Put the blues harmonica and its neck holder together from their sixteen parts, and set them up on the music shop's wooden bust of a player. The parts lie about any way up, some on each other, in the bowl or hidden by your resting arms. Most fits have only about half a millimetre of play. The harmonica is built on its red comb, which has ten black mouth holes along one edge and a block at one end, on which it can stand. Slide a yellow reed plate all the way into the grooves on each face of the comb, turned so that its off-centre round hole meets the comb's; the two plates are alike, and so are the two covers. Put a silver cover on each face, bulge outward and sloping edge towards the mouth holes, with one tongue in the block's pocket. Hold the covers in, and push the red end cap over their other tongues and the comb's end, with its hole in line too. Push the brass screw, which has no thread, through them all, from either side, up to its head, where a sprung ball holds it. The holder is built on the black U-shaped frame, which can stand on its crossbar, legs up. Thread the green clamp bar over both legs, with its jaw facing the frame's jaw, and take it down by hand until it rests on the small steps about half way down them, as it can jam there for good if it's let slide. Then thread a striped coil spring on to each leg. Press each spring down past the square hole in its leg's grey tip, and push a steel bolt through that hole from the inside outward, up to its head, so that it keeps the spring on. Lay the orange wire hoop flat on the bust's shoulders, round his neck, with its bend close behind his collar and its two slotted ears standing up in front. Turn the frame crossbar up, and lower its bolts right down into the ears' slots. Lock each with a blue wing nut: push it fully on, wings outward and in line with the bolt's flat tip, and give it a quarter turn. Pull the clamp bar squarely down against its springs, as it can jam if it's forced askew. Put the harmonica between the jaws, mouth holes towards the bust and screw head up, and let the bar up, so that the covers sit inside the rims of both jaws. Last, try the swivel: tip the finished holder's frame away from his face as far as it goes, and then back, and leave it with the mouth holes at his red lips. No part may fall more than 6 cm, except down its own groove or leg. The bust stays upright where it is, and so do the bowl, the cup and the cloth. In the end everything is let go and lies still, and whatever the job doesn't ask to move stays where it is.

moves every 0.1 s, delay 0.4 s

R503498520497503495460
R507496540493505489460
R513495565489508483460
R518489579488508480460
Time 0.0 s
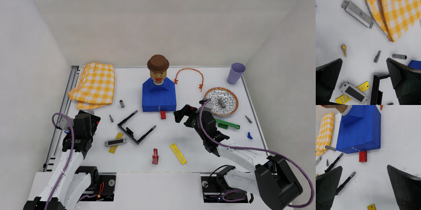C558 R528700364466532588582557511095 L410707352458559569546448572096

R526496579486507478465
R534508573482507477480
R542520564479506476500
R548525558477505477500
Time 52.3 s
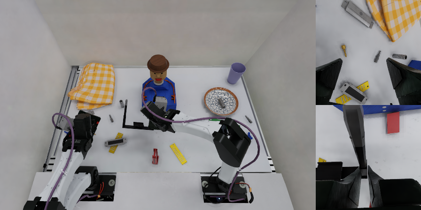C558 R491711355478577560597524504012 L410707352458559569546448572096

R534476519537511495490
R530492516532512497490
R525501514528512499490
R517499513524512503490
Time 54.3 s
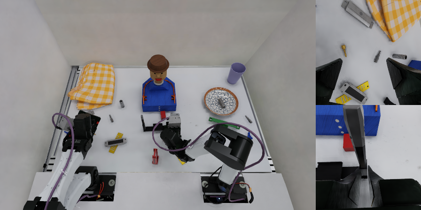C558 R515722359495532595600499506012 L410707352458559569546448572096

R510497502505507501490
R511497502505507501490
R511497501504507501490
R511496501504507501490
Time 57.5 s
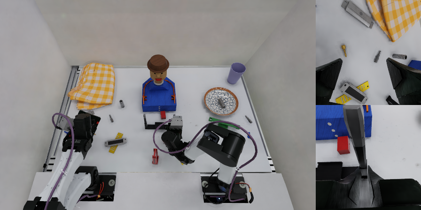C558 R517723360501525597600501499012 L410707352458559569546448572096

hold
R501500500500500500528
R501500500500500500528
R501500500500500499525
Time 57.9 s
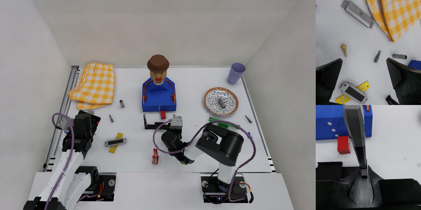C558 R517724360501525597600502499012 L410707352458559569546448572096

R502503499
R503504498498500497500
R503504498498500497500
R502504498498500497500
R502503499
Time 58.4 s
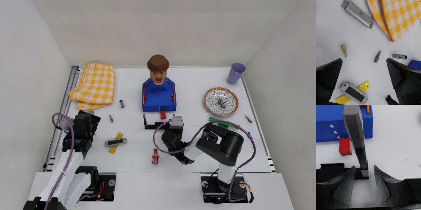C558 R516723361500524597600504499039 L410707352458559569546448572096

hold
hold
hold
R499498501
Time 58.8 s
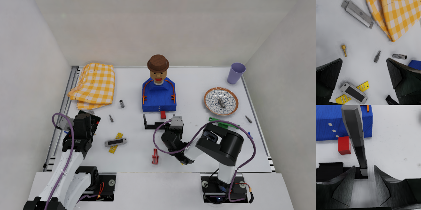C558 R517724360501525597600502499039 L410707352458559569546448572096

R499497501
R499498501
R499498501
hold
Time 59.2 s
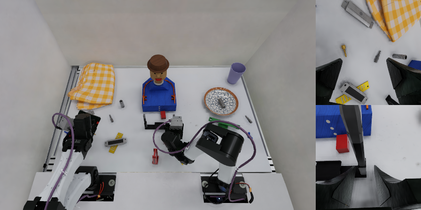C558 R517724360501526597600501499039 L410707352458559569546448572096

hold
R498497487501500501509
R498494474500500501509
R515487460501503501506
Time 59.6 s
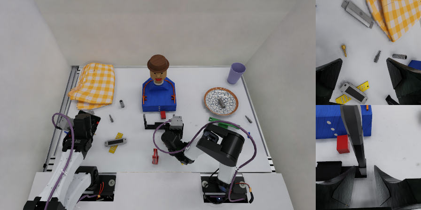C558 R517724360501526597600501499039 L410707352458559569546448572096

R539483452501509499500
R563477463494510488500
R572471477487508478500
R576475499476501462500
R574483513467493449500
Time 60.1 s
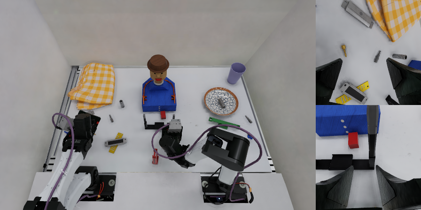C558 R514719353495525597600507503047 L410707352458559569546448572096

R572496518458482441500
R569507511451471439500
R566516505447460445500
R560517504445454453500
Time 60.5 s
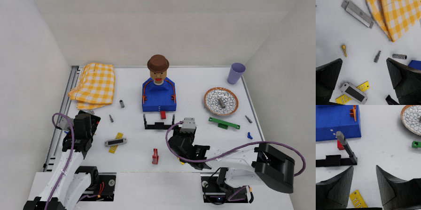C558 R529703348503532595600501496047 L410707352458559569546448572096

R559524506445448469500
R559530507444444483500
R562537504451443504500
R560541501458443521500
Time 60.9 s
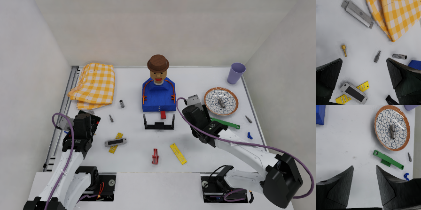C558 R551698357513563577590459517047 L410707352458559569546448572096

R547541495475445533500
R534537493489448542500
R508524492498459535500
R489511495503470525500
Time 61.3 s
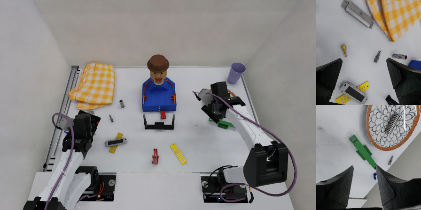C558 R576703363503592540569469565047 L410707352458559569546448572096

R475500498504480515500
R477497499503487511500
R484499499501492508500
R488499499500495507500
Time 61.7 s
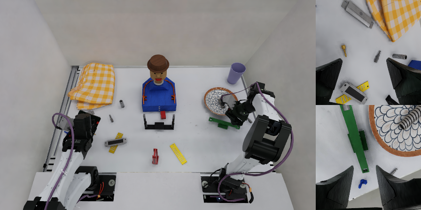C558 R595714361466592519548500588047 L410707352458559569546448572096

R491500498499497505500
R494502498498498503500
R496504498
R498504499
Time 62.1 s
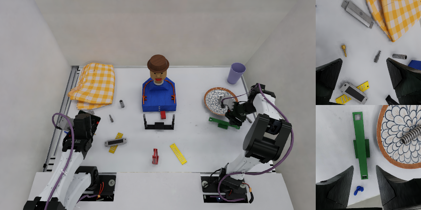C558 R591714362457588518537499593047 L410707352458559569546448572096

R501503499
R502501500
hold
hold
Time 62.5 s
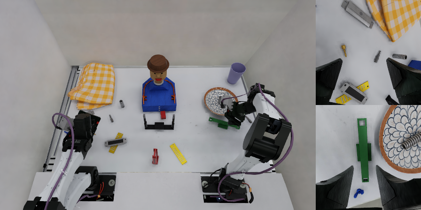C558 R588714361453587517534500594047 L410707352458559569546448572096

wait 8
R498502500500500500500
R494505501500498500500
R494507501
R493509501
R494511500
R495513499
R494515497
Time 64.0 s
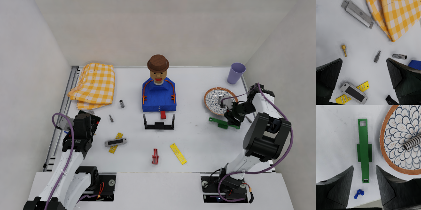C558 R588714361453587516533501594047 L410707352458559569546448572096

R493516496
R493517495
R493517496
R494517496
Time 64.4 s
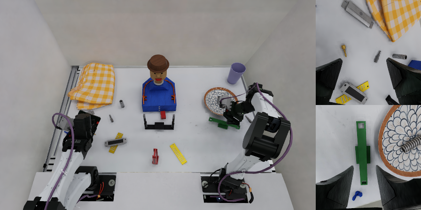C558 R587715363453587517533500595047 L410707352458559569546448572096

R493517496
R493516496
R493516495
R493516495
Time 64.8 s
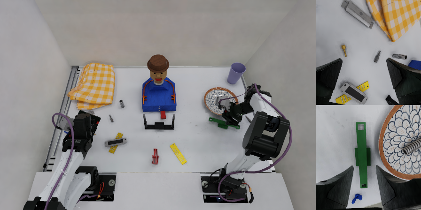C558 R587717363453587516533500595047 L410707352458559569546448572096

R493517495
R494514495
R495512495
R496510495
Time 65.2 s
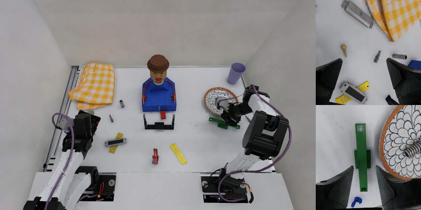C558 R586719363453587516533500595047 L410707352458559569546448572096

R496509494
R495509494
R495509493
R496508494
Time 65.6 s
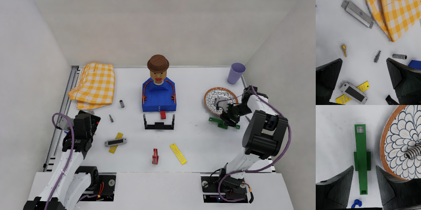C558 R585721364453587517533500595047 L410707352458559569546448572096

R498505497
hold
hold
hold
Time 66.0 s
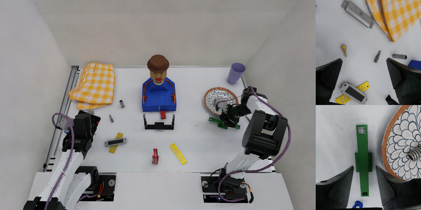C558 R585722363452587515532501595047 L410707352458559569546448572096

hold
hold
R499500499500500500460
R499500499500500500460
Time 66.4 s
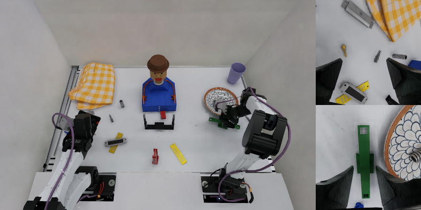C558 R584723362452587515532501595047 L410707352458559569546448572096

R500499499500500500465
R500499500500500500481
R500499499500500500481
R500499499500500500481
hold
